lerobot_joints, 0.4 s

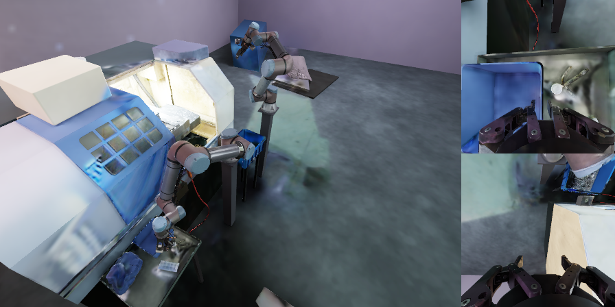R joints 45 -126 111 -95 -70 -42, 378 -444 418, 47 1 -88, -2 100 0, 88. L joints 164 -23 87 -156 -98 -16, 100 1059 -270, 15 0 -99, -99 0 -15, 31. Camera -584 1388 1117, 36 -64 -68, -87 -50 0
{"right_j1.pos": 45.2, "right_j2.pos": -125.7, "right_j3.pos": 110.9, "right_j4.pos": -94.8, "right_j5.pos": -70.2, "right_j6.pos": -42.0, "right_grip.pos": 100, "left_j1.pos": 163.7, "left_j2.pos": -23.0, "left_j3.pos": 86.7, "left_j4.pos": -155.5, "left_j5.pos": -98.4, "left_j6.pos": -15.6, "left_grip.pos": 35}

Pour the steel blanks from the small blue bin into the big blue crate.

{"right_j1.pos": 45.2, "right_j2.pos": -125.7, "right_j3.pos": 110.9, "right_j4.pos": -94.8, "right_j5.pos": -70.2, "right_j6.pos": -42.0, "right_grip.pos": 100, "left_j1.pos": 164.9, "left_j2.pos": -31.9, "left_j3.pos": 90.5, "left_j4.pos": -150.5, "left_j5.pos": -98.7, "left_j6.pos": -14.5, "left_grip.pos": 90}
